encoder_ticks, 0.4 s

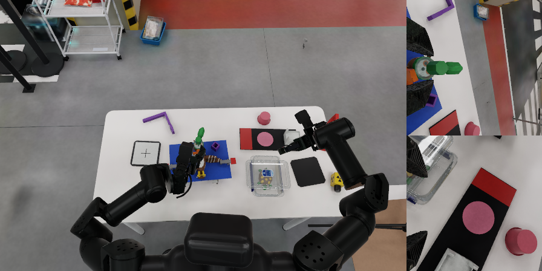R joints -65 -56 60 -74 -50 68 42, 517 -359 107, 17 39 -91, 47 -84 -27, 80. L joints -33 41 -45 -127 78 40 57, 505 52 197, 81 -26 -52, -30 -95 0, 39. Camera 1 41 1280, 45 -2 -89, -3 -100 1
1306,1412,2728,1201,1483,2821,2524,80,1675,2520,1532,598,2935,2499,2698,39

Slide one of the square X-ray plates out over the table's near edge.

1314,1447,2724,1284,1504,2856,2438,80,1677,2521,1532,597,2934,2499,2698,38
